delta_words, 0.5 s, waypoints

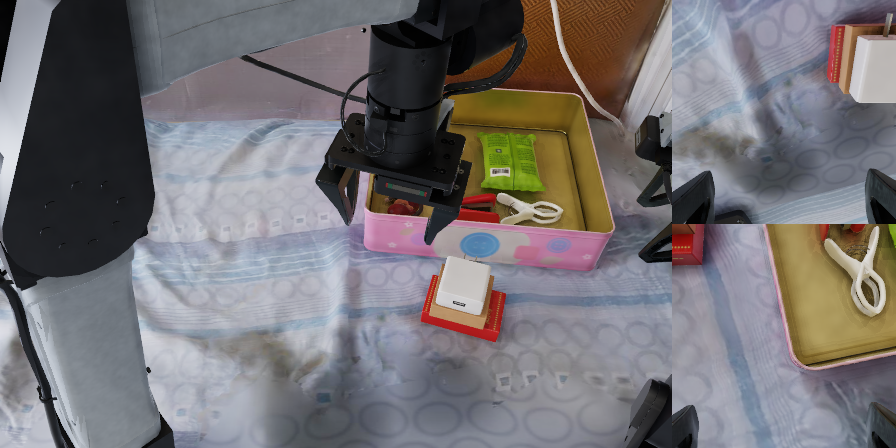R 338 443 406, -51 85 17, 32 0 95, 81. L 50 385 358, -1 100 -1, 95 1 -32, 75. Camera 548, 0 74 67, 100 0 0

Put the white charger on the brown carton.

done
